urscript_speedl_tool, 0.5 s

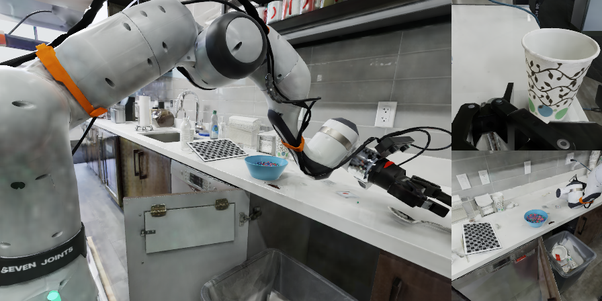R 500 210 442, 53 27 -81, -84 -2 -55, 88. Camera 290, 1 21 98, 100 -3 0

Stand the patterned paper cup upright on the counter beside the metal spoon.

speedl(in_tool([0.050, -0.003, -0.067, -0.01, 0.01, 0.00]), a=5)
rq_move(1)
